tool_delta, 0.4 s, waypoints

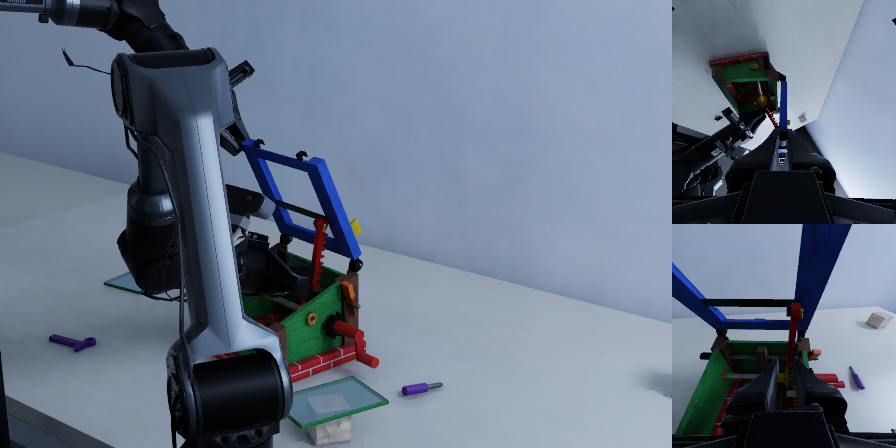R -45 460 1233, 70 33 64, 68 -2 -74, 20. L -128 320 1342, 63 75 -20, 68 -42 60, 12. Camera 577, 0 31 95, 100 0 0

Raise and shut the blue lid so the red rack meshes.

R513489456513497495505 L500500500500500500488
